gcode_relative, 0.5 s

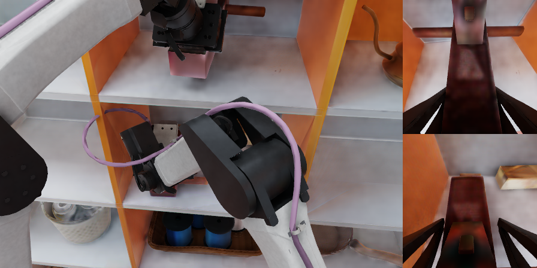R 469 85 52, 84 0 -54, 1 -100 1, 88. L 444 9 373, 77 -12 -62, -15 -99 1, 64. Camera -132 -48 617, 78 7 -62, 8 -100 0

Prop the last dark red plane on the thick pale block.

T1 G91 G1 X-47.1 Y-8.9 Z34.8 A-1.1 B-3.1 C0.5 S88.8
T2 G91 G1 X0.1 Y0.2 Z0.3 A0.1 B0.1 C0.0 S22.8
